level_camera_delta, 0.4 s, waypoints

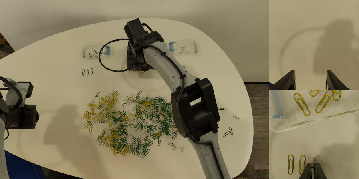R -19 830 505, -14 95 28, 99 13 3, 7. L -349 723 268, 1 94 33, 100 0 -2, 39. Camera 853, -4 90 44, 100 4 0

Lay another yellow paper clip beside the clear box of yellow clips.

R502502500500501500499 L500500500500500500501
